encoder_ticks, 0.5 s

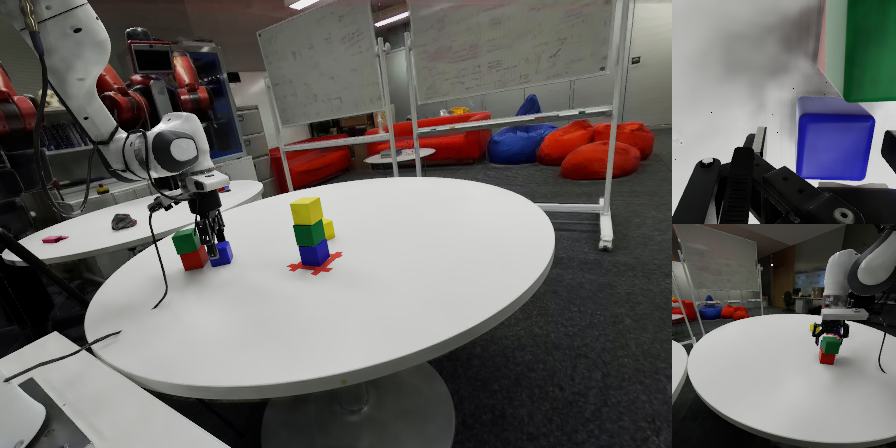R joints 20 21 -1 -133 1 152 67, 486 158 32, -3 -1 -100, 76 65 -3, 87. Camera 40 -568 319, 76 57 -32, 54 -82 -17
2270,2285,2032,537,2059,3782,2808,87

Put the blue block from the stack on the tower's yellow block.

2270,2290,2032,533,2058,3807,2803,44
